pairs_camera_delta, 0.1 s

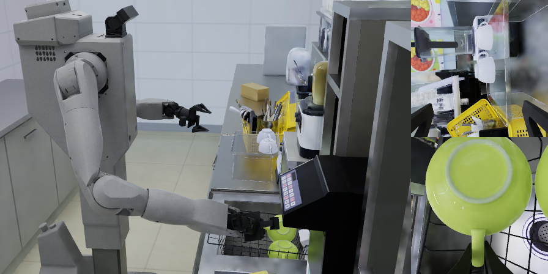R 216 344 1703, 56 26 78, 3 94 -34, 11. L 10 -75 2200, 87 30 -40, -12 91 40, 89. Base. Head 0 55. Camera 915, 0 -94 -34

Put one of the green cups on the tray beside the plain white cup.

R: position x=+0 y=-3 z=-1 rotation rx=+0.2 ry=+0.0 rz=-0.1 grip=-11 | L: position x=+0 y=+0 z=+0 rotation rx=-0.1 ry=+0.0 rz=-0.1 grip=+1 | base forward=+0 left=+0 turn_left=+0.0
